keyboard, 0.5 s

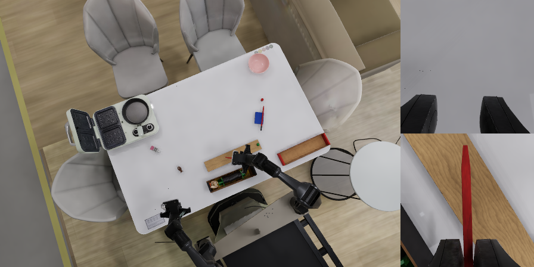R 209 1377 57, -31 95 9, 13 -6 99, 6. L -139 1338 -190, -5 93 37, 99 -1 15, 25. Camera 1497, -1 99 15, 100 1 0

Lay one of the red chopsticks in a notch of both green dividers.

R> a23 f5 s48 k1 q15 l1 x2
